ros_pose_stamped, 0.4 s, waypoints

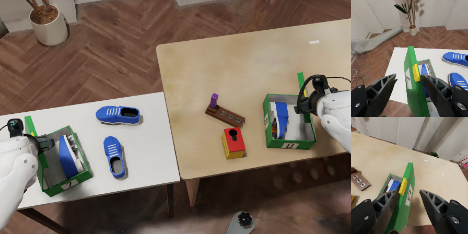R 522 -422 214, 65 -19 -73, 5 -95 30, 44. L 469 422 215, 57 22 -79, 19 -97 -14, 57. Camera 41 62 1051, 48 -6 -88, -13 -99 0
right_pose: {position: {x: 0.5218, y: -0.4219, z: 0.2137}, orientation: {x: 0.927, y: 0.078, z: 0.342, w: 0.133}}
right_gripper: {position: 0.0441}
left_pose: {position: {x: 0.4691, y: 0.4215, z: 0.2154}, orientation: {x: -0.943, y: -0.070, z: -0.311, w: 0.096}}
left_gripper: {position: 0.0568}

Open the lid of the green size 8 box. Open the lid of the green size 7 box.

right_pose: {position: {x: 0.5083, y: -0.4855, z: 0.2292}, orientation: {x: 0.936, y: -0.019, z: 0.349, w: 0.045}}
right_gripper: {position: 0.0437}
left_pose: {position: {x: 0.4480, y: 0.4819, z: 0.2264}, orientation: {x: -0.934, y: -0.129, z: -0.331, w: 0.037}}
left_gripper: {position: 0.0580}
